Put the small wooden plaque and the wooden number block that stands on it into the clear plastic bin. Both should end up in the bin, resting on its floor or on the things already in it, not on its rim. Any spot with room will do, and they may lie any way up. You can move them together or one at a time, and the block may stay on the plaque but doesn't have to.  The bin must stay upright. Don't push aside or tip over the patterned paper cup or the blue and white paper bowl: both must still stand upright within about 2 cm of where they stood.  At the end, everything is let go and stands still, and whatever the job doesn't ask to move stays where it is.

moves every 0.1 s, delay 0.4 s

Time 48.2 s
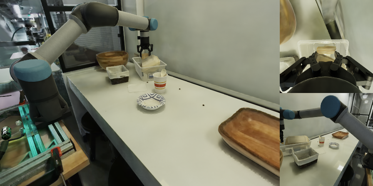C528 R512575565500600500597500525065

R500506499
R501512498
R501518498
R501517498
R501519497
R500520497
R500520497
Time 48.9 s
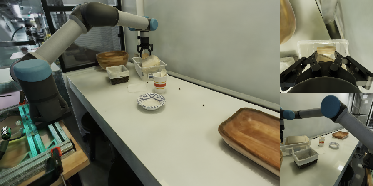C528 R512575565500600500597500525065

R500520497
R500519497
R500518497
R500517497
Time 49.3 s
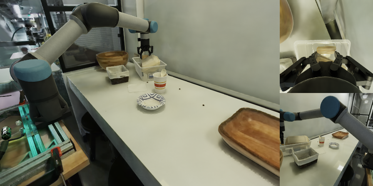C528 R512579565500600501597500525065

R500516498
R500515498
R500513498
R500512498
